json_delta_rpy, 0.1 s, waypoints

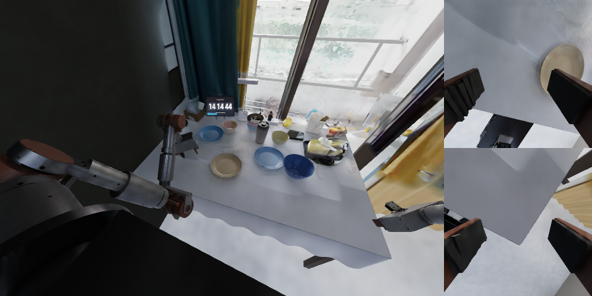R 583 -454 167, 30 0 -95, 60 -77 19, 72. L 603 430 149, 31 -7 -95, 53 -82 24, 72. Base. Head 23 45. Camera 144 29 766, 65 29 -71, 39 -92 -1

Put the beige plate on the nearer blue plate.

{"right": {"position": {"x": 0.4, "y": -0.4, "z": 0.5}, "rotation": {"roll": -0.1, "pitch": -0.1, "yaw": 0.1}}, "left": {"position": {"x": 17.3, "y": -18.7, "z": -16.0}, "rotation": {"roll": -4.3, "pitch": -0.7, "yaw": -5.1}}, "base": {"forward": -0.1, "left": 0.1, "turn_left": 0.0}, "head": {"pan": -0.2, "tilt": 0.0}}
